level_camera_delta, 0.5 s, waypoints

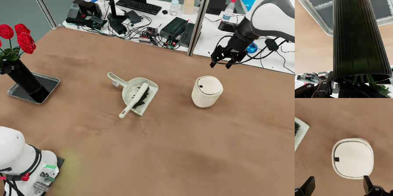R 328 532 526, -25 97 -5, 95 26 18, 84. L -677 585 587, 47 64 60, -80 3 60, 10. Camera 798, 0 83 56, 100 0 0

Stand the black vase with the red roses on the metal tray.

R500500500500500500499 L506513499506501499490
